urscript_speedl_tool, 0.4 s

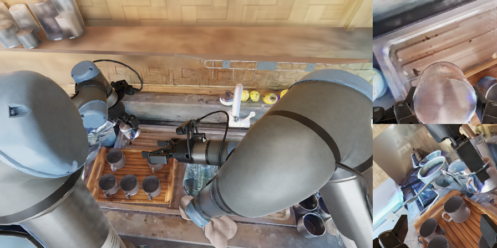R -154 650 362, -91 31 26, 40 54 74, 87. L -265 720 501, 16 99 4, 89 -12 -45, 67. Camera 870, -4 82 58, 100 5 0

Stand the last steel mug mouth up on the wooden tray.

speedl(in_tool([0.012, -0.001, 0.016, 0.00, 0.10, -0.28]), a=5) # right
rq_move(0) # right
speedl(in_tool([-0.028, 0.023, -0.044, -0.45, 0.37, 0.44]), a=5) # left
rq_move(149) # left
